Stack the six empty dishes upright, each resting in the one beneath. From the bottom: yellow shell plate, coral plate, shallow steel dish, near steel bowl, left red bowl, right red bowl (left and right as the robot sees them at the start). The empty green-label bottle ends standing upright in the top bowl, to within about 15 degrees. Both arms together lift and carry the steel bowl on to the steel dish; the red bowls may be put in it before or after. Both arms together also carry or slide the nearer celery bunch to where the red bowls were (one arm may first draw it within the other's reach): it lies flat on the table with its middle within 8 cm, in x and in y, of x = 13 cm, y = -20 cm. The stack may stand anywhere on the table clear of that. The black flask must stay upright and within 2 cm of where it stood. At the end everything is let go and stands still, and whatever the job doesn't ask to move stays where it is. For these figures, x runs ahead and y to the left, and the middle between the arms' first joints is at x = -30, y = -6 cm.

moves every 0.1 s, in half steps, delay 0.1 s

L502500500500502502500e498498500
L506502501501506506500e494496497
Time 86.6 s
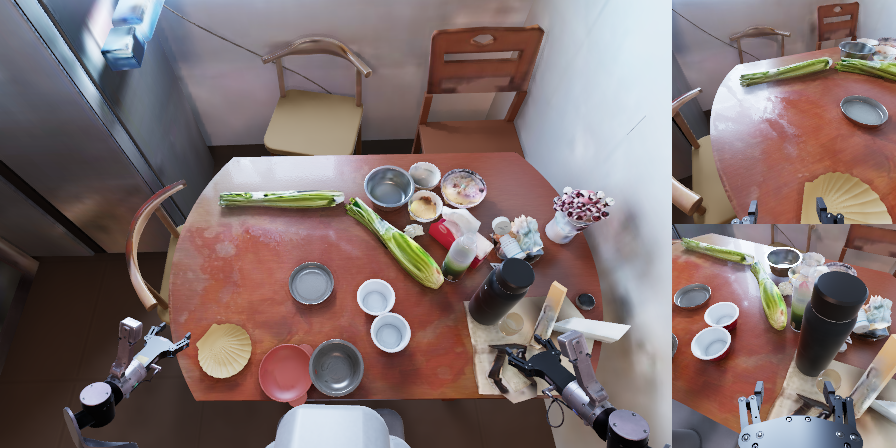C560 R598744310469557576593500537071e585738195 L382776332531557576593499462071e400760216

L514504502504514513500e489492495
L524506503506522519500e483486492
L532508502507530525500e477482489
L540512499508536529500e473478489
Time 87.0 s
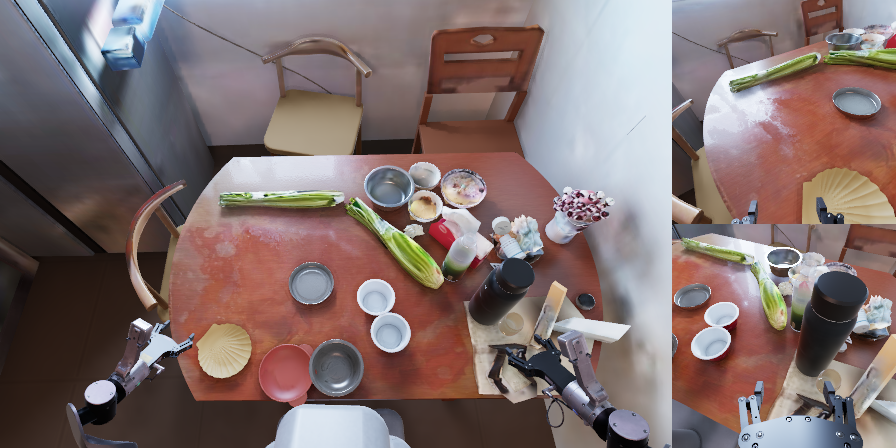C560 R598744310469557576593500537071e585738195 L385776333534558574587510452071e398758215

L551516494508540529500e469474486
L560520489510546530500e467470486
L569524482510552530500e465468488
L576528471511556528500e465464490
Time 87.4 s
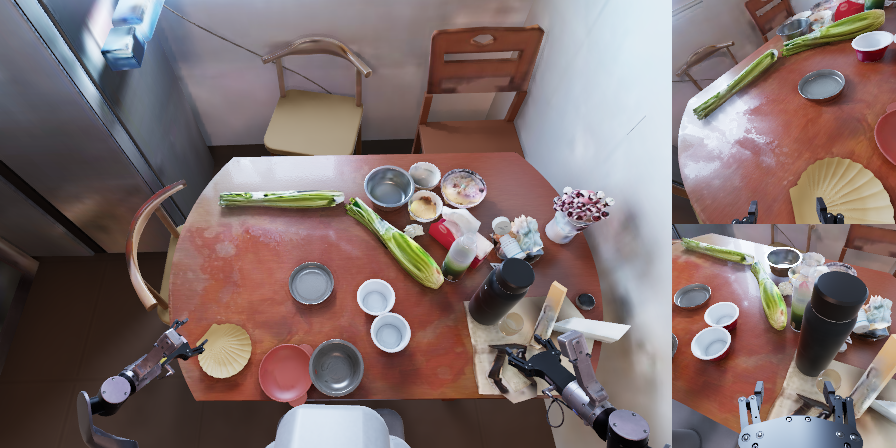C560 R598744310469557576593500537071e585738195 L394779332542560569568529433071e393753213

L582530460511558526500e465462490
L583536448509560523500e465462492
L584536438510562519500e466462496
L582536428508562513500e468462498
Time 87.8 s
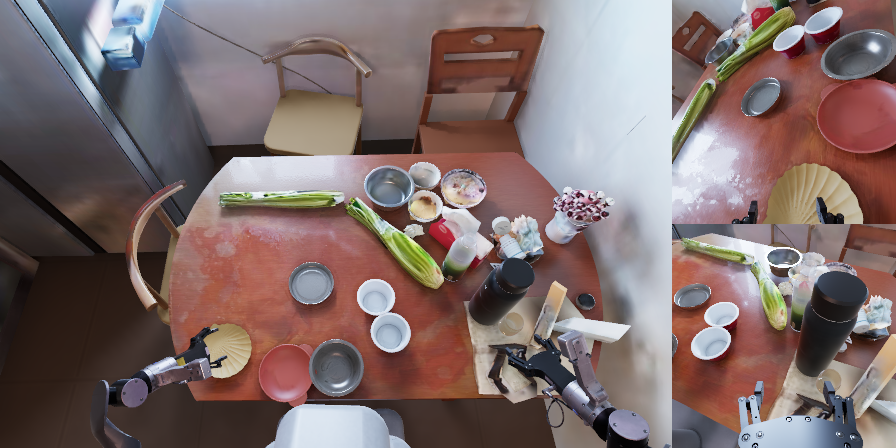C560 R598744310469557576593500537071e585738195 L410784325556563554529546416071e386746211

L575534419507560509500e470462500
L567532414505558507500e472464501
L559528413503554504500e475466503
L551524418502546500500e477470503
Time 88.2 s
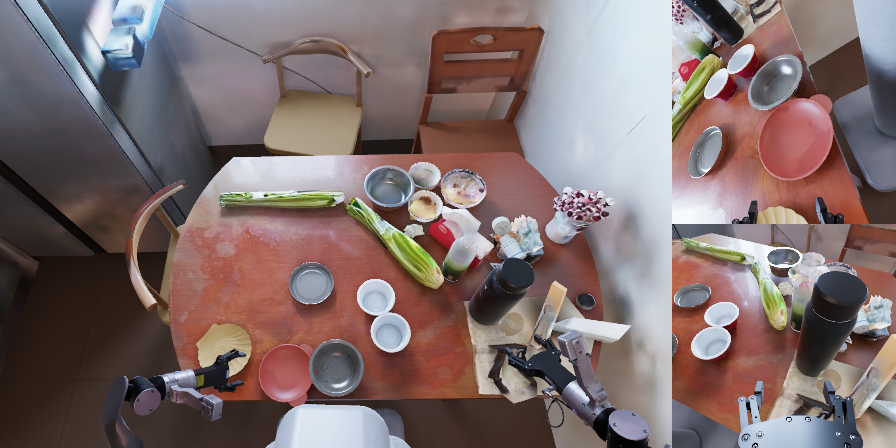C560 R598744310469557576593500537071e585738195 L427791307571565527483553417071e379738211

L540518424502540498500e481474504
L530514433500534498500e486480502
L522510450500524500500e490486503
L512506469500514500500e494490501
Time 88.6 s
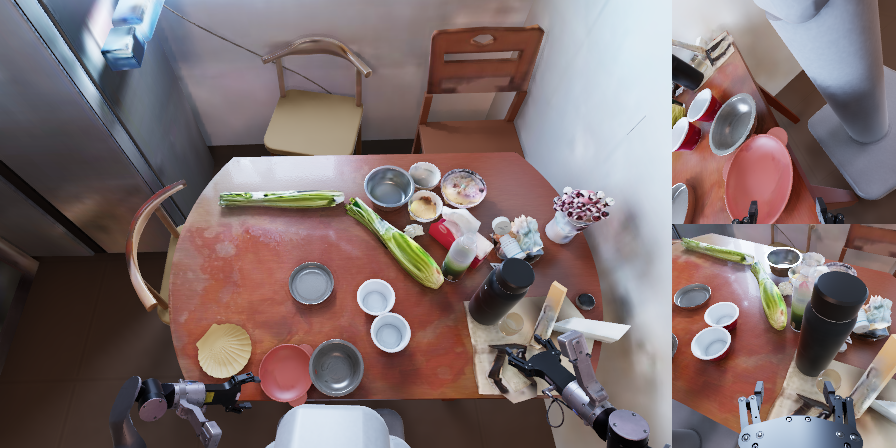C560 R598744310469557576593500537071e585738195 L434795293576565509462554425071e376733211

L506500487500506498500e498496502
L502500496
hold
hold
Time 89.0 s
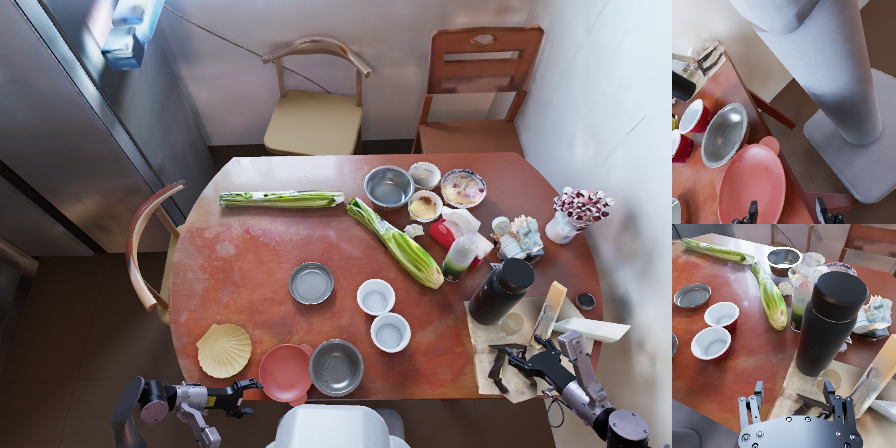C560 R598744310469557576593500537071e585738195 L435795290576564506459555427071e375732211

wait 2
R500504502e500502502
R496516503498500502500e498508504
R489534509496500503500e495516509
R482550514494500503500e494524515
R473562521491498505500e491530521
R458570527489496507500e491536527
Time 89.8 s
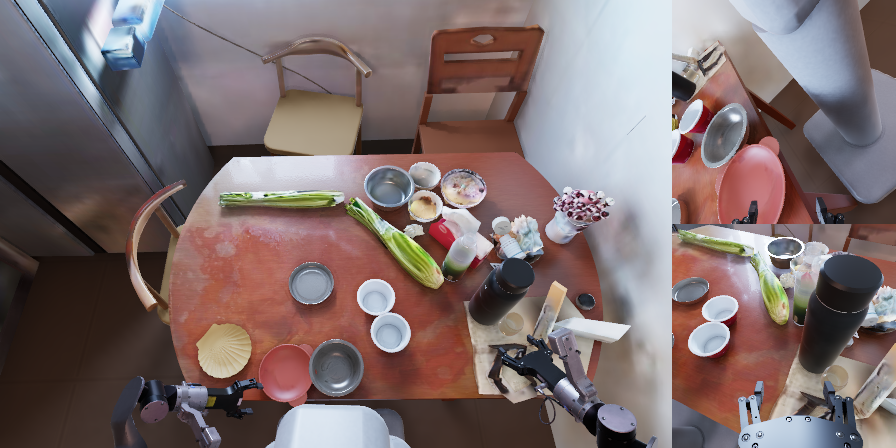C560 R596752312469560574593502537071e583742197 L435795290577564506459555427071e375732211

R448578532489494505500e488540533
R435580534489490505500e483544536
R421580538489488505500e483546542
R408576543490486503500e482546548
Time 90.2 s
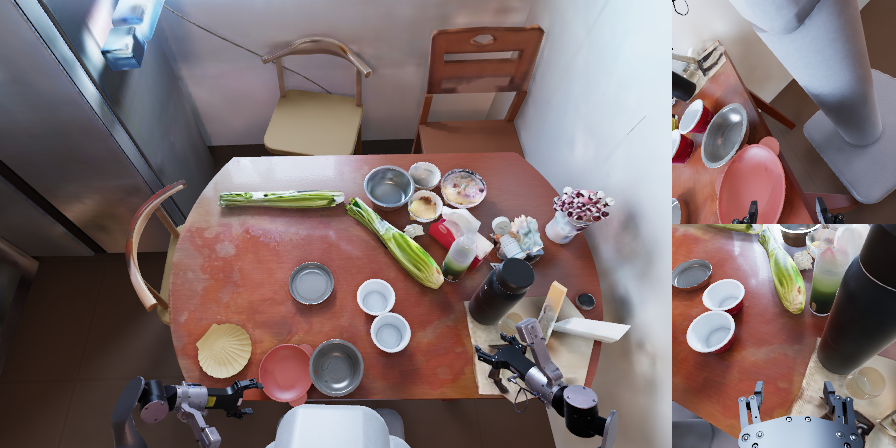C560 R585769318465566566591508541071e581749204 L435795290577564506459555427071e375732211

R397570548492482499500e479546552
R389560549494480497500e479544556
R381550548497478496500e479540558
R377538547499478492500e478538560
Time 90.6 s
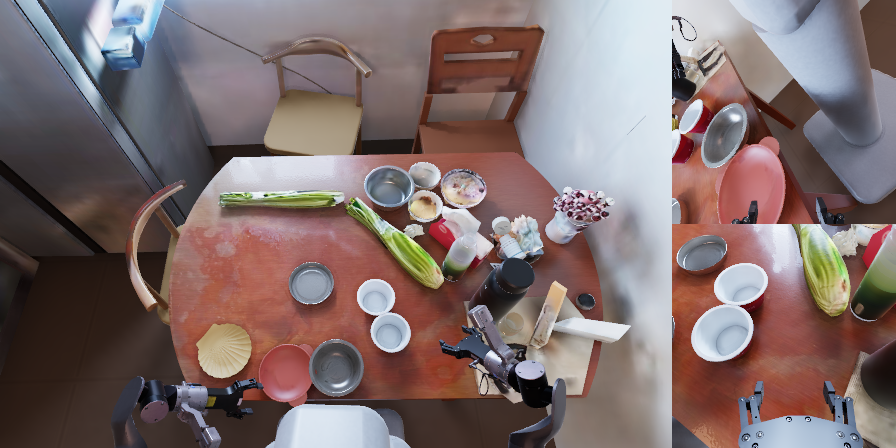C560 R566784327459571557586508551071e577758214 L435795290577564506459555427071e375732211

R377526545501476490500e478534562
R378514543503474488500e478530564
R382504538505476489500e480524562
R389496535507478489500e481520556
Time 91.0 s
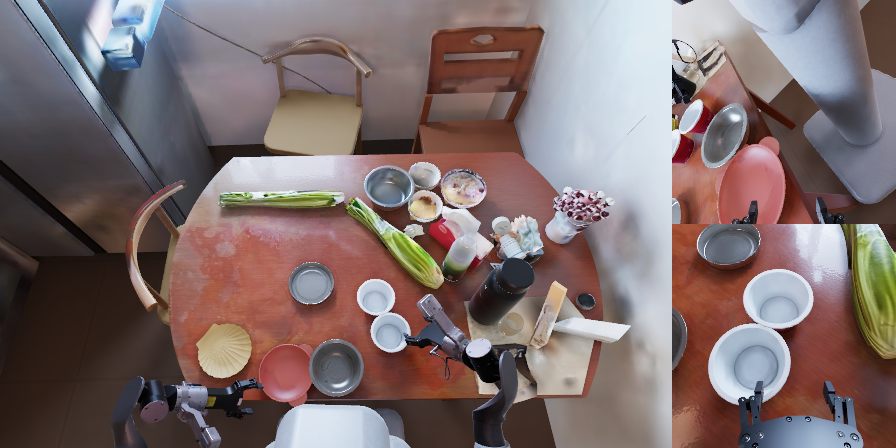C560 R543790335457575551577500564071e573764226 L435795290577564506459555427071e375732211

R402492530510480487500e481516552
R412488525512482487500e484512546
R425486519511484489500e487510541
R440486515509486491500e488506535
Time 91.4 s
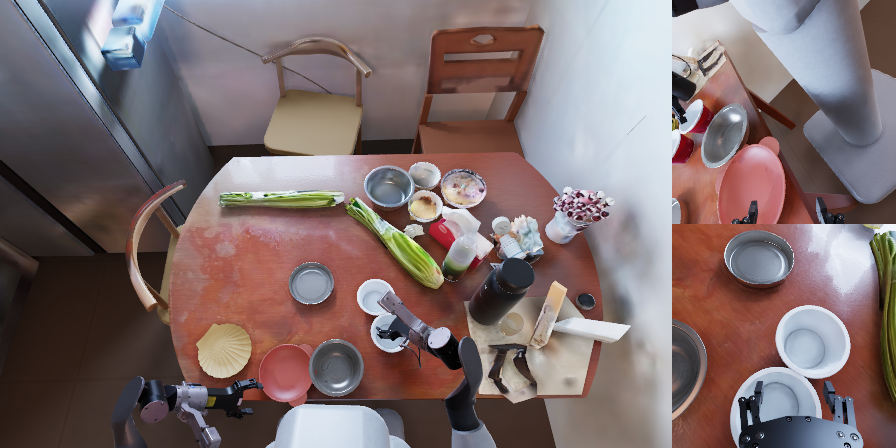C560 R525789340458576550567489573071e570767235 L435795290577564506459555427071e375732211

R456486513507490493500e490504529
R471492506504494497500e494502519
R488496502e497502508
hold
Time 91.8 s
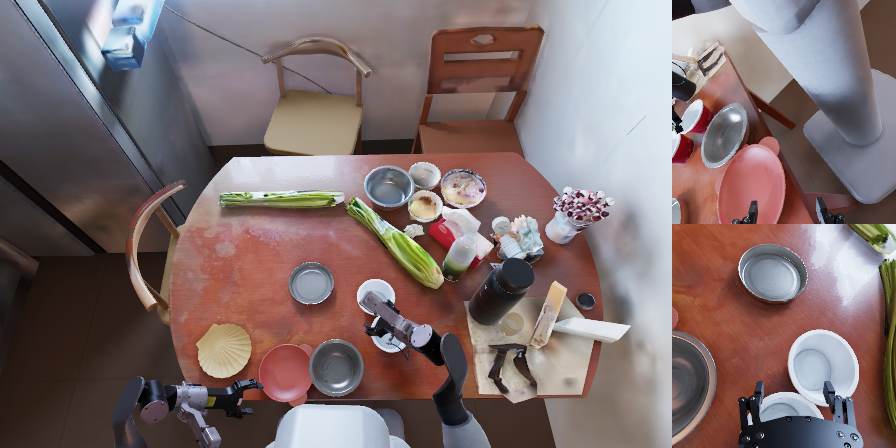C560 R517787342458575551562483576071e568768240 L435795290577564506459555427071e375732211

hold
hold
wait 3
R497510506500500500460 L508508503500500500460
R494520513500500500460 L517516506500500500460
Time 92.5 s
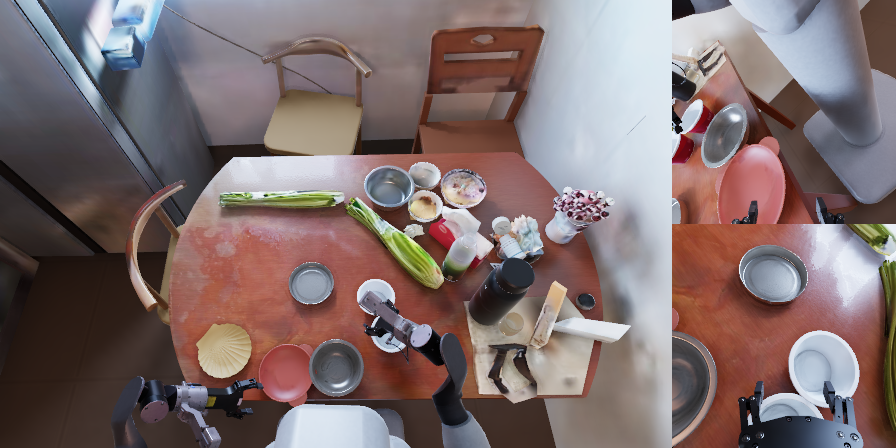C560 R517787343458575551562483576065e568768240 L436795291577564505459555427065e375732212

R492524515498500500467 L521520509500500500468e492500519
R490524515498500500486 L521518509500500500488e489498521
R492520515500500500495 L516518504
R490520513 L518518504
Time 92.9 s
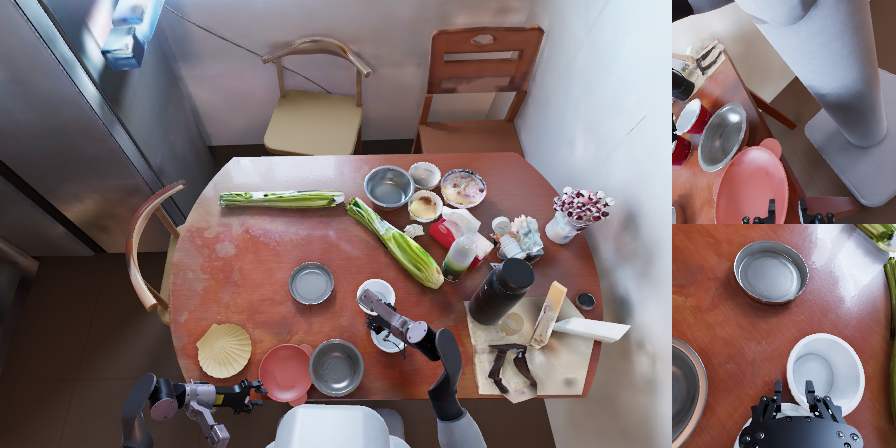C560 R516791346459576551562483576027e566769241 L439799292577564505459555427028e374734214

R488520513 L522518503
R486522514 L524520503
R486522514 L522518503
R491516511 L516512502
